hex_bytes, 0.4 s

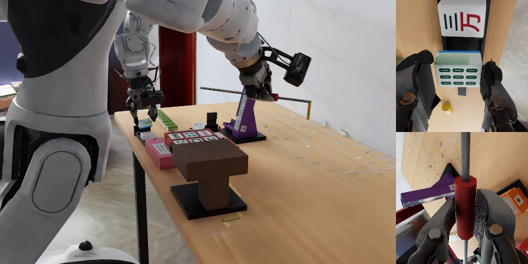R 166 223 975, 43 73 54, -39 69 -61, 18. L -177 378 1291, 12 99 1, -93 12 -36, 42. Camera 442, 0 31 95, 100 0 0

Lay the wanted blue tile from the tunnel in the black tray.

8017F380180E7FF7DFF608007FB810800800800FFF
